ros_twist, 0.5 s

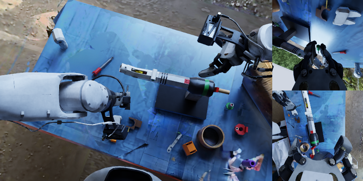R 551 -166 281, 11 57 -82, 97 -24 -4, 120. L 418 55 129, 25 -39 -89, -9 90 -42, 11. Camera 232 -15 857, 30 5 -95, 17 -98 0

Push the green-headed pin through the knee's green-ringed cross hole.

right_twist: {linear: {x: 0.000, y: 0.000, z: 0.000}, angular: {x: 0.00, y: 0.00, z: 0.00}}
right_gripper: {position: 0.120}
left_twist: {linear: {x: 0.018, y: -0.130, z: 0.061}, angular: {x: -0.21, y: -0.10, z: -0.23}}
left_gripper: {position: 0.000}
